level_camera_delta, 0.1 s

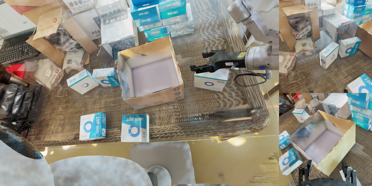R 73 463 278, -75 51 41, 61 31 73, 69. L -641 481 137, 31 58 76, 92 0 -38, 69. Camera 718, -26 89 37, 96 28 0

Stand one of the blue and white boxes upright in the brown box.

R481510513497492493500
